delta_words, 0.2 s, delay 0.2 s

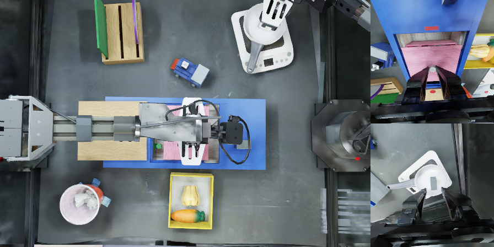R 229 741 328, 0 100 0, 35 0 94, 39. L 10 741 22, -2 100 0, -2 0 -100, 15. Camera 848, 1 100 6, 100 -1 0

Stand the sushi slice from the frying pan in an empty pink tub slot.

R right 0 open 1 L up 19 tipright 1 close 15
